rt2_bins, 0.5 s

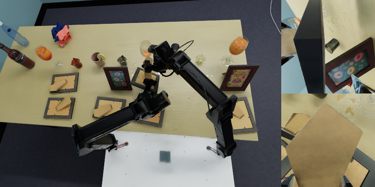R 386 86 190, 21 61 -76, 25 -79 -57, 50. L 281 111 205, 80 22 -56, -60 40 -69, 86. Camera -14 11 943, 33 14 -93, 5 -99 -13

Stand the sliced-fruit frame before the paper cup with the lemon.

0 128 128 128 128 128 128 233 128 131 128 129 129 127 126
